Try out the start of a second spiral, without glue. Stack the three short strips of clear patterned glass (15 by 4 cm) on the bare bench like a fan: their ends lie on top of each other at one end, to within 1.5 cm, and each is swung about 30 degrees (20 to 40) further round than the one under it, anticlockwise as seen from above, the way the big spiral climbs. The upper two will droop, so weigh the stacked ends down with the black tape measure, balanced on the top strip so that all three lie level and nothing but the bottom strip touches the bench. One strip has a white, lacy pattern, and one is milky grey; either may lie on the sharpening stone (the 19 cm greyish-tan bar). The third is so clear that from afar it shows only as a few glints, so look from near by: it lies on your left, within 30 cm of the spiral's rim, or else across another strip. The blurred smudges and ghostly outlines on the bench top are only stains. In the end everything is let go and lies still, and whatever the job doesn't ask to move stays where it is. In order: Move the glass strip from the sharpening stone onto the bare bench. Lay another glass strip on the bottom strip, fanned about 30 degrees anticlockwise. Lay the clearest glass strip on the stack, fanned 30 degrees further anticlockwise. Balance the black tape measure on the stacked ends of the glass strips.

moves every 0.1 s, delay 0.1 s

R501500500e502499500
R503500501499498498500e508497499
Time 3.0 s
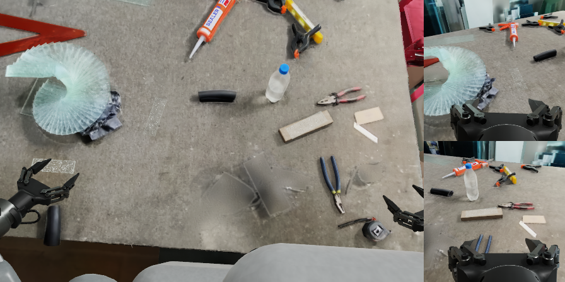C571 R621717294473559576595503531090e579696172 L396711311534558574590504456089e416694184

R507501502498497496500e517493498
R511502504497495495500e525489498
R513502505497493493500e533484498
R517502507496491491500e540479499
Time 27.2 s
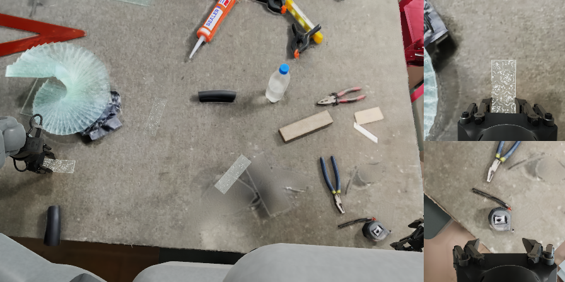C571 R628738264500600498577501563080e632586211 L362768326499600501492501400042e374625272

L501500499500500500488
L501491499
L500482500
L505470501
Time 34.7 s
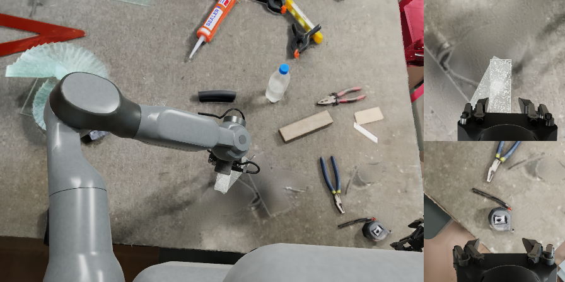C571 R628738264500600498577501563080e632586211 L506756319501600501403500523055e433631315

L476470521
L479475518
L489486509
L497495503
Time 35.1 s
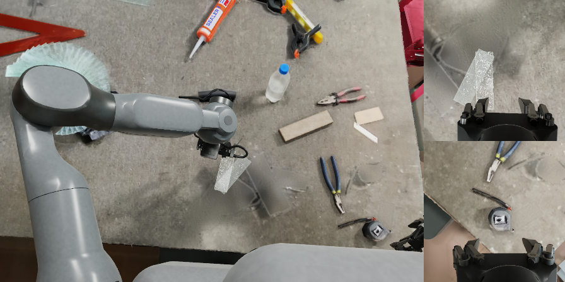C571 R628738264500600498577501563080e632586211 L498745327501600501403500523055e425622313

hold
hold
hold
L499501502e500499500
L496506507e502497500
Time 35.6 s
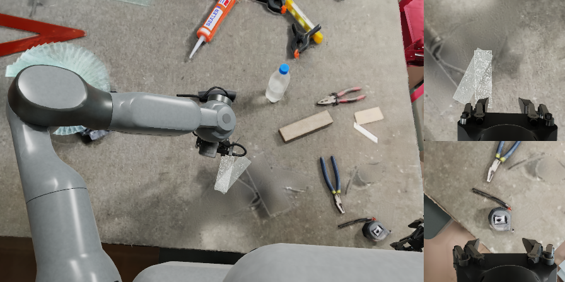C571 R628738264500600498577501563080e632586211 L498745326501600501403501524055e424621313

L489513517500501499500e505493501
L481517527e508489502
L471519536500500500500e511486502
L465517542e514484502
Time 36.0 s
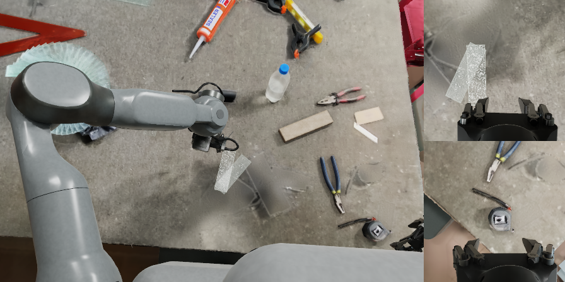C571 R628738264500600498577501563080e632586211 L494750332503600499403503525055e427619313

L455512549500500501500e515482502
L449505553e516481501
L443496557e516481500
L441487557503499502500e515481499
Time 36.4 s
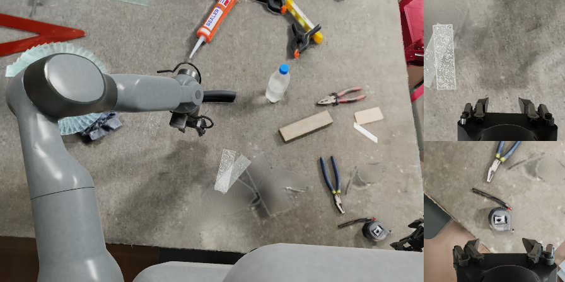C571 R628738264500600498577501563080e632586211 L478754348504600497404505526055e433612314

L443478556503499503500e515481499
L447471551503499503500e515483499
L454467546503498502500e513485498
L461468539503498502500e511488498
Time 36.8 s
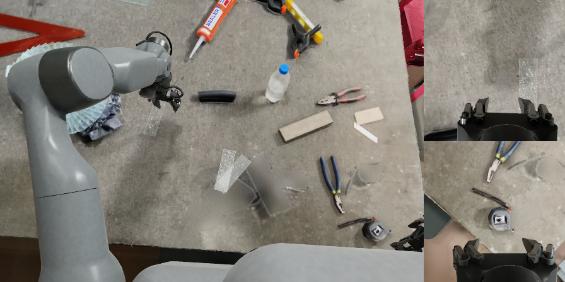C571 R628738264500600498577501563080e632586211 L458746367503600498403503525055e438605313

L471473530502499502500e509491499
L483482519e505495499
L492492510e502498500
L498498504
